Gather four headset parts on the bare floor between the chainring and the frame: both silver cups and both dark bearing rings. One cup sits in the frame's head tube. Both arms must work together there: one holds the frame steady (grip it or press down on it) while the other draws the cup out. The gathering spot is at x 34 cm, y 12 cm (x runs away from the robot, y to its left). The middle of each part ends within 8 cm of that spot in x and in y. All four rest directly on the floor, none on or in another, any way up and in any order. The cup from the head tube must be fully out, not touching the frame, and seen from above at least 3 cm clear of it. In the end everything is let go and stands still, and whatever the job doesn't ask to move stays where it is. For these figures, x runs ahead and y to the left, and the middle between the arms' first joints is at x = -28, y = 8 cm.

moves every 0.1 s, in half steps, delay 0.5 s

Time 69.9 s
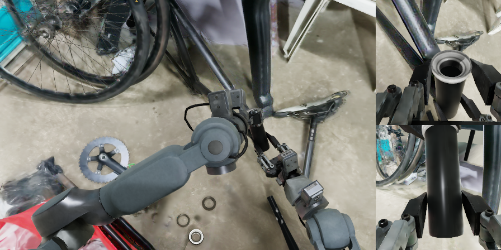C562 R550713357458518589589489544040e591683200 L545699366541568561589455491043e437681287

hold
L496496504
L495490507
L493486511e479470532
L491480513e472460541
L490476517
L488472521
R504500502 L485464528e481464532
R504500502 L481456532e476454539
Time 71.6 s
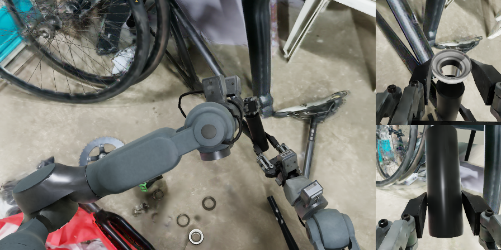C562 R550713356458517589589489545040e591683200 L541693371541568561589455491043e429670297

R500498500500500500526 L411518513503498506490
R496496500502500502509 L401548514503498512490e416494486
R508492475 L413588517502500516490e432500483
R521490450 L432608519502500518490
R524500417496500498500 L439622516500500520490
R518510396492500497500 L435626516500498520490
R483548405481500496500 L436624520502498520490
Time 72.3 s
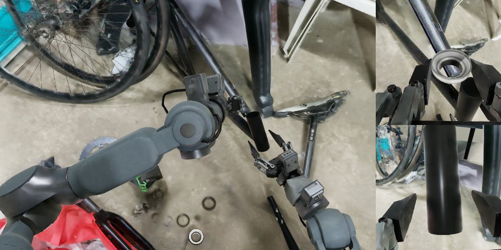C562 R551713357458518589589489544067e591682199 L529694372539568562590457491043e421670295

R452578424475502494500 L436626518502498520490
R433588436475502494500 L434626519502498520490e500524476
R429592437475502494500 L434626519500498520490e506526475
R430592439473502495500 L435628516500498520490
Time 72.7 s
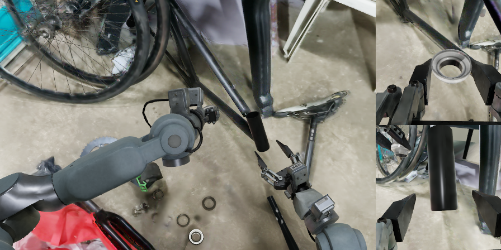C562 R555713345459519589589490544068e593677191 L515714376531571563594468490043e411671291

R428592439473502495500 L436624518502498520490
R428590443475502494500 L435626516500498520490
R428590441473502495500 L437628516500498520490
R430590443473502495500 L450630519501498514490
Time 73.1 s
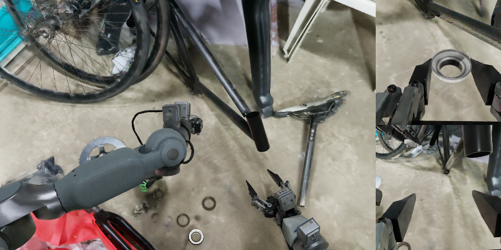C562 R548728331462536585590492543068e591673181 L503738381521573566598481490043e410675288

R432590444475502494500 L460636518499498510490e567528485
R432592444475502494500 L467628515499498508490e579526488
R432594444473502495500 L471618513498496504490
R434590446475502494500 L473584509
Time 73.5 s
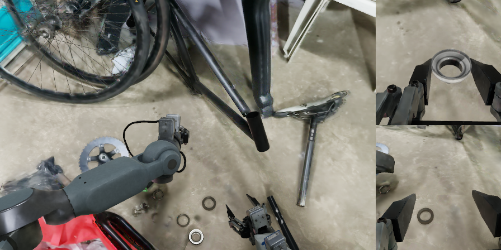C562 R535748318467554578591495542068e585676179 L492761385511573567599494490043e414678286

R437588448477502494500 L472556501498496504490
R450570459481500496500 L482528500
R463550470486500497500 L492512499
R483524488494500497500 L498504498500500502515
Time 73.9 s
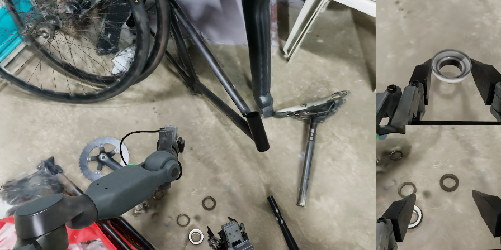C562 R522767307472569567591498541068e577681179 L488786389509573568599498489043e427682284

R490506497 L500502498500500502515
L500502498500500500513
hold
hold
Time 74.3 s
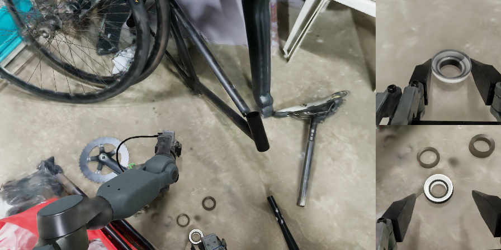C562 R512783297475579556592501540068e568686181 L485795390506574567600499491043e436683284

hold
hold
hold
hold
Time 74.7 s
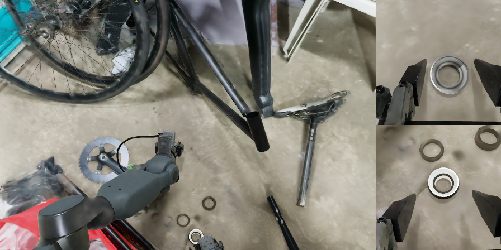C562 R510785296476581554592501540068e566688181 L485795390506574567600500491056e436683284

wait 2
R494512519 L499474494
R488524537 L499450488
R486544540 L502418482
R489558531 L508396475
R495554515e502518542 L502382476
R500542504e511510531 L494380479
R504524500 L478384480502506496505
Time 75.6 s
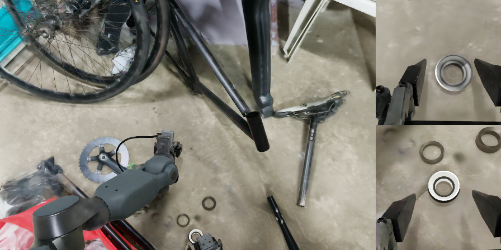C562 R509787299476580554592500540068e565689183 L483793389505574567600501492056e431683283

R502510498 L462390482504508498505
R500502500500500500460 L438410480506514497518e395470458
R500502500500502500460 L423428477508520495515e388464447
R502502500500502500460e517498510 L405452475510520495527
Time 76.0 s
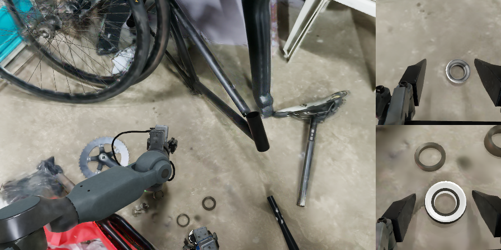C562 R507796304476580555592501540068e562693191 L479774385504574567600501492056e412680282

R500500498498500502460e521498512 L401464478510522497520
R502500498500498500460 L420476480508520499522
R502500500500500500460 L436484484506514499512
L475492488502508500507
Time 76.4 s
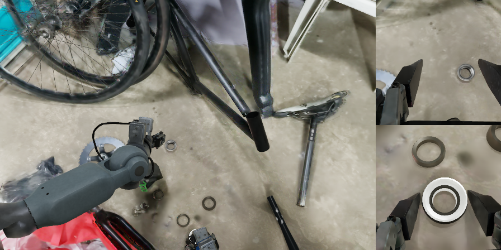C562 R507798304476581554592500540053e563694193 L468754381511572569599500484068e392674277

L493498495
L508500497
L504500498
hold
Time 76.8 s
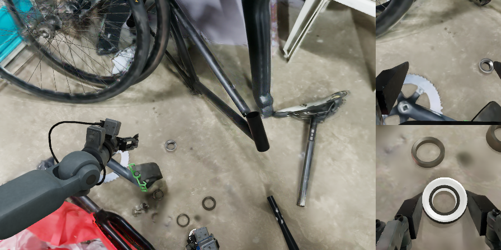C562 R507798304476580554592501540049e565694194 L449747378522567571596500471096e373663267

hold
hold
hold
R499472506
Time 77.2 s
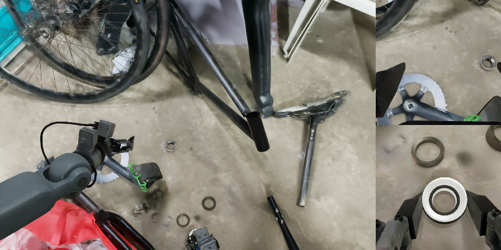C562 R507798304476580554592501540049e566694194 L447746377523567571595500469100e370661265

R499442510
R495418551502504502490
R492414583504508502490
R490440622508510501490
R488472638508512503490e475534597
R494494639504512502490e477530613
R494498639506510499490
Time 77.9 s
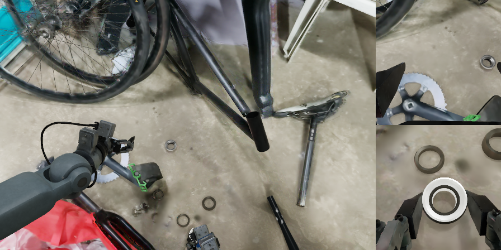C562 R507792305476581553592501540049e566694195 L447746377523567571595500469100e370661265

R490496638506512499490
R491500636504514500490e468508618
R494498637504514502490e476498627
R496496639506510499490
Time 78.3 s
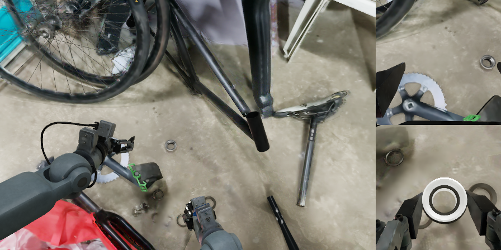C562 R505782328479579557595501533049e562698207 L447746377523567571595500469100e370661265

R491508634504510500490
R491518630504512500490
R497552593502508500490e463464616
R500584558e466458606
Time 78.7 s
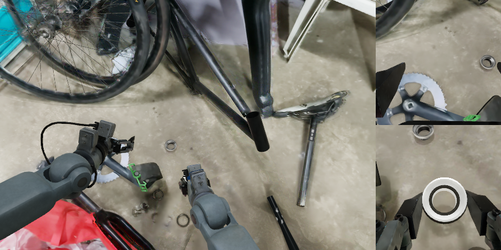C562 R503782355484577561597501524049e554701229 L447746377523567571595500469100e370661265

R512582521497498494490
R506558501
R502526500
R502508502
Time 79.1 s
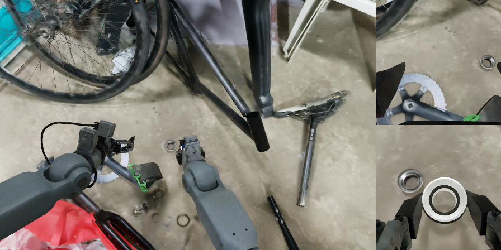C562 R500784381487574566599502517049e545698252 L447746377523567571595500469100e370661265

R500500500498500500515
R498500500498500500515
R498500500500500500513
R498498502502500500505
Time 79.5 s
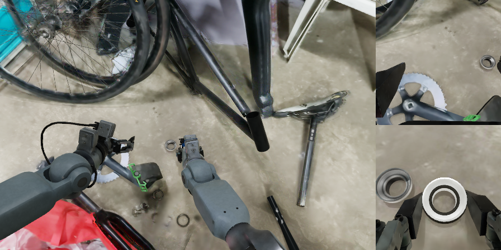C562 R501797386488575565599501516049e540692266 L447746377523567571595500469100e370661265

hold
hold
hold
hold
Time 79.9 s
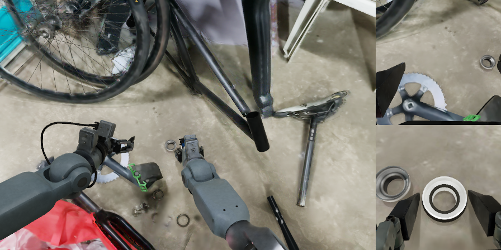C562 R501797386489575565599501517060e540691267 L447746377523567571595500469100e370661265

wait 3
R501478490
R502456482
R500434458500498502500
R495424434500494502500
R489446409500490504500e589516425
R485472393498488504500e586506433
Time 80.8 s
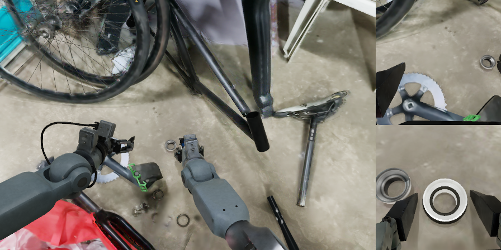C562 R501796386489575565599500517063e541692265 L447746377523567571595500469100e370661265

R486492383496484498500
R484498381496484500500
R484498383496486500500
R492500380496486500500
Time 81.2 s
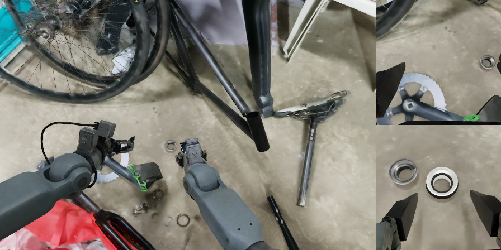C562 R503786375488576564598500518063e553696253 L447746377523567571595500469100e370661265

R488498381496484500500e563482445
R492500380496486500500e562478452
R489498387498486500500
R489498389496486500500
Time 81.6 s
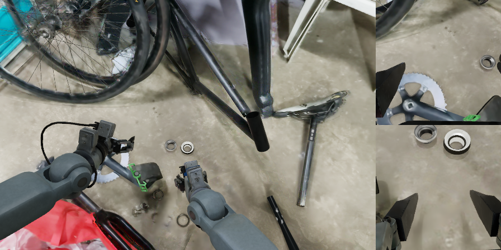C562 R501785352483578560596500528063e567697239 L447746377523567571595500469100e370661265

R491498414496490500500
R494498438498494500500
R495496470
R499498490e511494505
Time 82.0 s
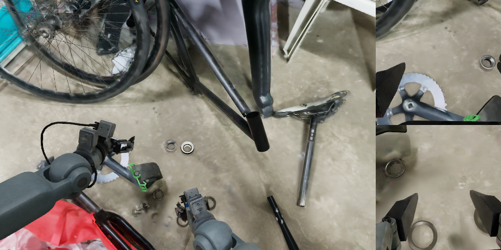C562 R500785329478579556593500537063e578694228 L447746377523567571595500469100e370661265

R500496502e509496511
R501496506
R500496504
R500496504
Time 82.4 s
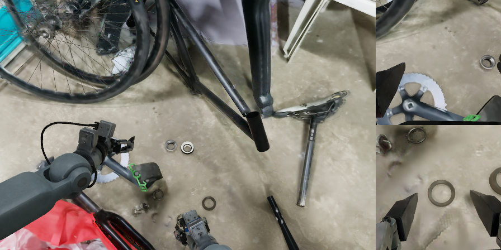C562 R499785313474581553591501542063e584691220 L447746377523567571595500469100e370661265

R500496504
hold
hold
hold
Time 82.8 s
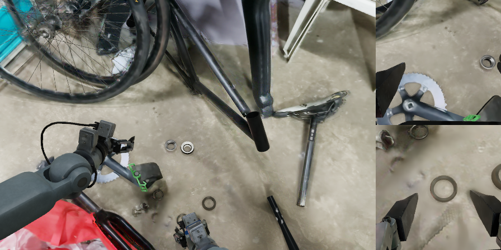C562 R499786312474581553590501543063e585691221 L447746377523567571595500469100e370661265

hold
R497518510
R492538521
R492554523
R494562519
R499554510
R502540502
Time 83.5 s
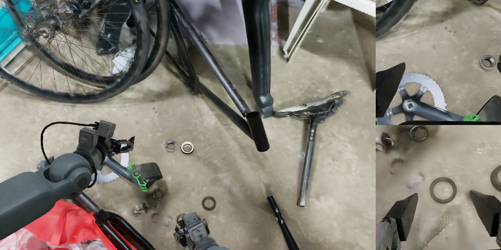C562 R499785313474581553590501543063e584691222 L447746377523567571595500469100e370661265

R502522498
R500510498
R498502498500498500460
R498500500500498500460
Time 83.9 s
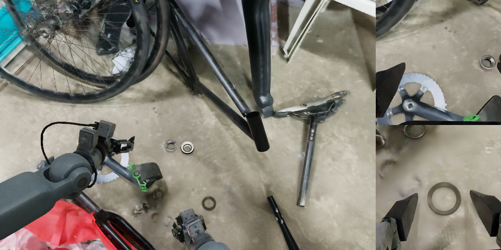C562 R497795317474580554591501542063e580693225 L447746377523567571595500469100e370661265

R498502500500500500460
R500502500500500498460
R500502498500500500460
R500502498500500500460
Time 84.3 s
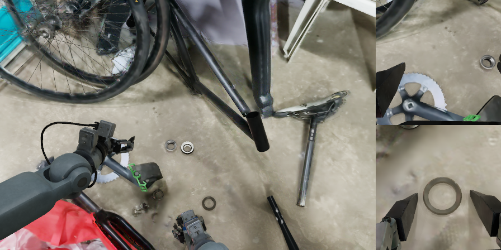C562 R497798317474581553591501542058e578694226 L447746377523567571595500469100e370661265

hold
hold
hold
hold
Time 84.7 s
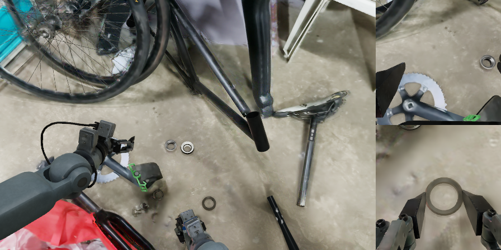C562 R497798317474581553590501543043e578694226 L447746377523567571595500469100e370661265

R500476502
R499452506
R490424537500496502490
R486412562502492504490
R484432602506488503490
R484466618504484504490
R488488624504484502490e489482612
R492494625504484500490e485476614
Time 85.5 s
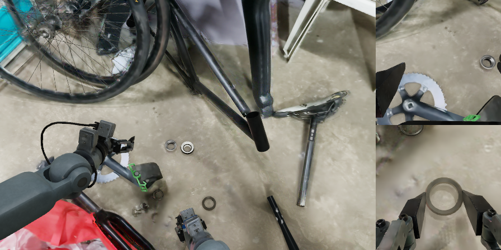C562 R497793318475582552590500543043e579693227 L447746377523567571595500469100e370661265

R490496626504482500490
R491494628504482500490
R492516617504486498490
R489534610504488498490
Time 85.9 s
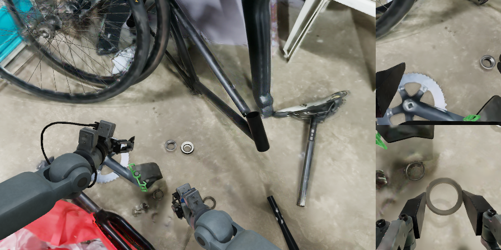C562 R493783336467580550585502552043e580691240 L447746377523567571595500469100e370661265

R489560569500494498490
R498574542
R503564512
R508544503
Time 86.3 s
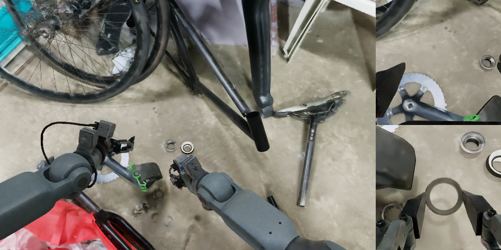C562 R490783359460579547578502563043e574687260 L447746377523567571595500469100e370661265

R509518505
R502504504
R500500502500500500515
R500500502500500500515
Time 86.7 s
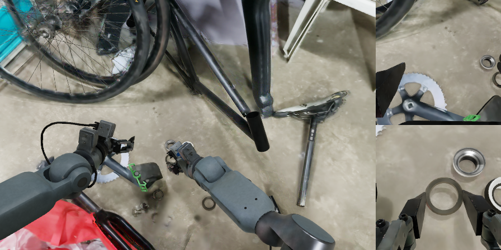C562 R486794372458578546575501566043e559685272 L447746377523567571595500469100e370661265

R500500502500500500513
R498498500500498500505
R496498500
R498498502
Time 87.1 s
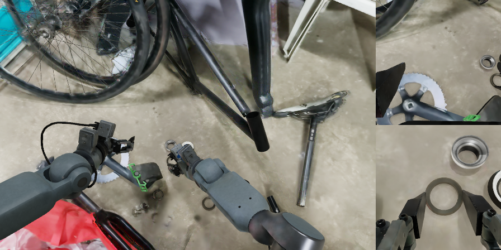C562 R487798372459579546575501566043e555686273 L447746377523567571595500469100e370661265

hold
hold
hold
hold
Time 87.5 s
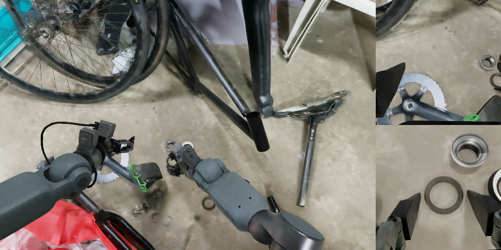C562 R487798372459579546575501566057e556686273 L447746377523567571595500469100e370661265

hold
R505472493
R513446487
R530428459500508502500
R539424432500514502500
R549454403498518504500
R554480394498524504500
R563500383496528502507
R563502385496528502507
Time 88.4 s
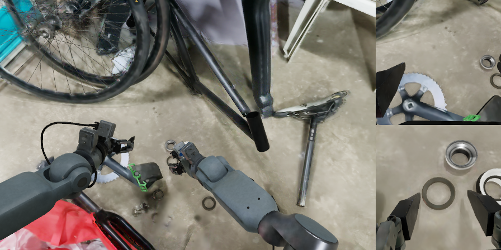C562 R491792371461579547576500565057e563685270 L447746377523567571595500469100e370661265

R564502391496526500507e553490406
R566502393496526500500e550484415
R550502417498520500500
R534504434498514502500
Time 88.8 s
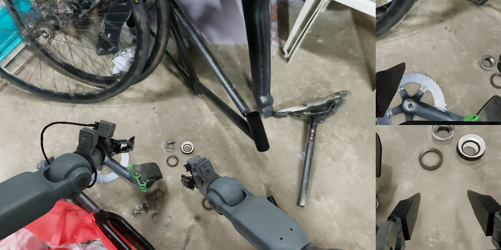C562 R504784354469579552586500552058e581687252 L447746377523567571595500469100e370661265

R515498468498508502500
R507500485
hold
hold
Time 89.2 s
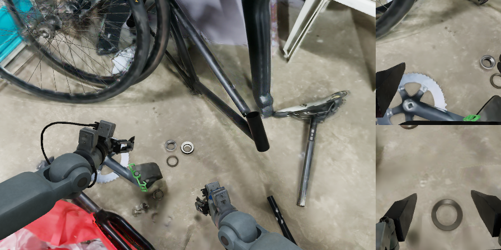C562 R518785334480580556594500534066e591686234 L447746377523567571595500469100e370661265

hold
hold
R497520506
R494538517
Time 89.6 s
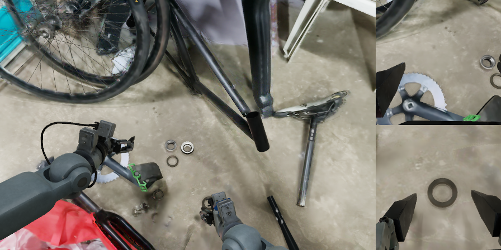C562 R521785328482581556595501530066e593685228 L447746377523567571595500469100e370661265

R496552522
R500558522
R503550514
R507538505
R504518504
R502506502
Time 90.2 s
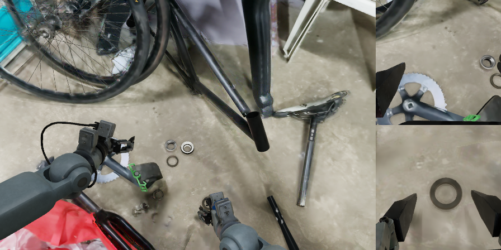C562 R520790329481581556596502529066e590687230 L447746377523567571595500469100e370661265

R500500504502498500460
R500500504502498500460
R502500504500500498460
R502500504500500500460
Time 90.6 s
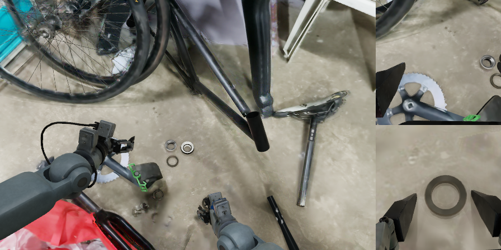C562 R520798331482581556596501529066e586689233 L447746377523567571595500469100e370661265

R500498502500500500460
R502500500500500500460
hold
hold
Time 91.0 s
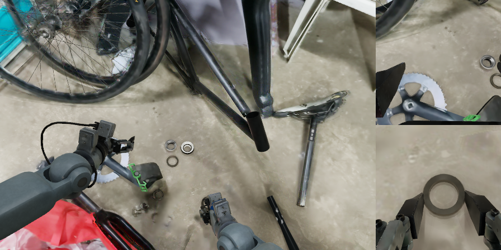C562 R520799332482581556595501530047e586690233 L447746377523567571595500469100e370661265

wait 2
R498472504
R495444509
R474420543502498502490
R455414569504496502490
R440438602506494501490
R431472613504492504490
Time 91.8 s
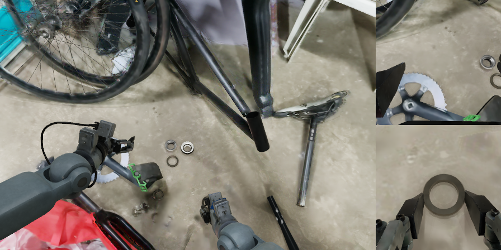C562 R520798332482581556595501530047e586689233 L447746377523567571595500469100e370661265

R439506615502494500490
R449522614502494498490
R466554580e430498581
R489580553
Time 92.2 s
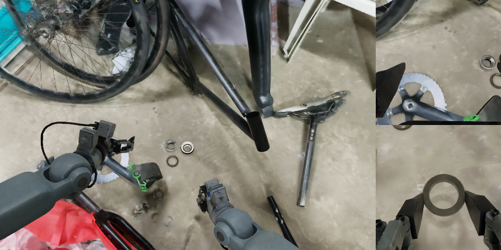C562 R515785341481581556595501532047e586688238 L447746377523567571595500469100e370661265

R506580518
R509556505
R504526502
R502508500
